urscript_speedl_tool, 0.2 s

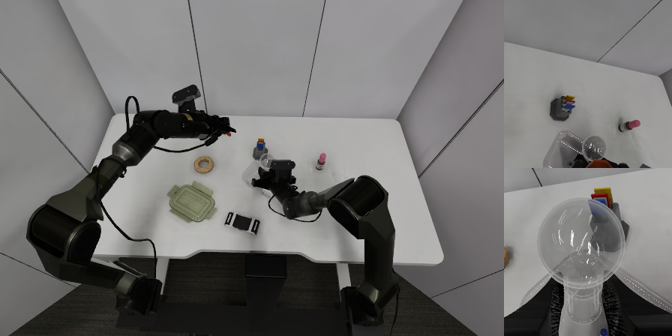R 44 826 544, -35 44 83, 93 28 25, 26. L -81 600 535, 54 65 53, 83 -52 -22, 20. Camera 910, 0 83 56, 100 0 0

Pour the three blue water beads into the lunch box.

speedl(in_tool([0.020, 0.007, -0.014, 0.01, -0.03, 0.71]), a=5) # right
rq_move(222) # right
speedl(in_tool([-0.001, 0.003, 0.003, -0.01, 0.03, -0.01]), a=5) # left
rq_move(237) # left
